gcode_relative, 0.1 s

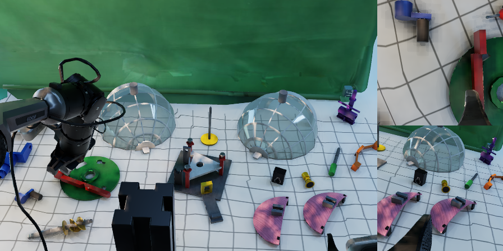R 181 -293 154, 97 3 -24, 9 -97 23, 100. L 383 252 88, 19 32 -93, 93 -35 7, 32. Camera -228 -36 718, 76 5 -64, 6 -100 0

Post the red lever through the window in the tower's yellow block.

T2 G91 G1 X-0.4 Y0.4 Z0.1 A-0.1 B-0.1 C-0.1 S32.2
